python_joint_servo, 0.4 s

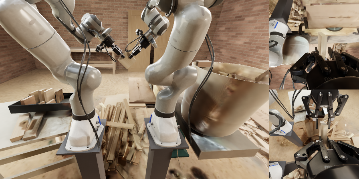R joints -7 -33 8 -146 52 105 72, 368 -44 361, 0 70 -71, 100 0 0, 17. L joints -30 -34 19 -148 -39 121 99, 370 13 363, 0 -71 -71, 100 -3 3, 39. Camera -531 2 533, 89 -8 -45, -8 -100 3
right.servo_j([-0.129, -0.568, 0.143, -2.553, 0.904, 1.826, 1.254])
right.gripper.move(0.017)
left.servo_j([-0.519, -0.589, 0.332, -2.583, -0.682, 2.106, 1.736])
left.gripper.move(0.039)

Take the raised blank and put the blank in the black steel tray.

right.gripper.move(0.000)
left.servo_j([-0.527, -0.579, 0.327, -2.589, -0.693, 2.122, 1.742])
left.gripper.move(0.000)
